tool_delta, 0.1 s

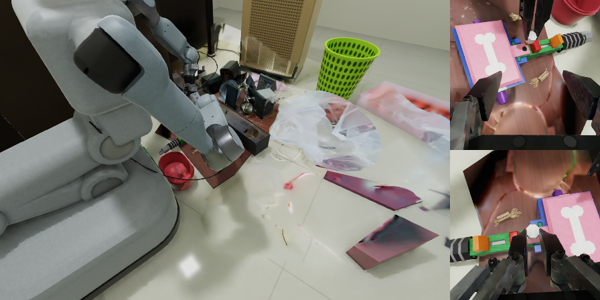R -185 788 917, -36 79 49, 80 0 60, 14. L -200 751 991, -1 76 -65, -87 -32 -37, 69. Camera 893, 0 74 68, 100 0 0

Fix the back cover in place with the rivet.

R498500505500500499486 L501499501500500500501
